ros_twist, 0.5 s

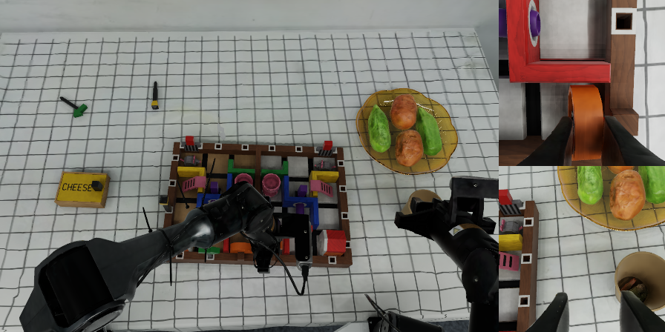R 206 -324 240, 67 -8 -74, -11 -99 1, 28. L 186 -68 80, -3 -22 -97, -100 8 2, 16. Camera 0 -2 866, 42 -3 -91, -4 -100 2

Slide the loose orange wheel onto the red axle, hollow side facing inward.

right_twist: {linear: {x: 0.000, y: 0.000, z: 0.000}, angular: {x: 0.00, y: 0.00, z: 0.00}}
right_gripper: {position: 0.028}
left_twist: {linear: {x: -0.015, y: 0.000, z: 0.001}, angular: {x: 0.00, y: 0.00, z: 0.00}}
left_gripper: {position: 0.000}
